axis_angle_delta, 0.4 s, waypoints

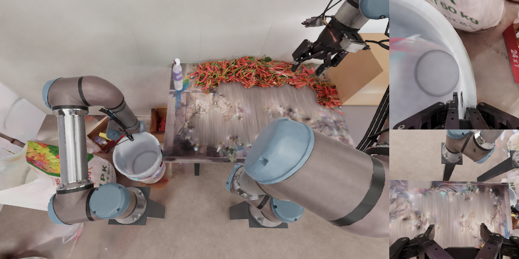R 412 -367 1125, -8 17 -98, 2 99 16, 87. L 478 494 386, -12 -7 -99, 77 62 -14, 8. Camera -62 3 1590, 46 2 -89, 2 -100 -1

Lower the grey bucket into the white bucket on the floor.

right position: 0.0 0.1 0.0; rotation: -0.69 -0.09 -0.72 0.3; gripper: 8.8
left position: 0.0 0.0 -1.8; rotation: 0.61 0.51 -0.61 0.1; gripper: 0.0
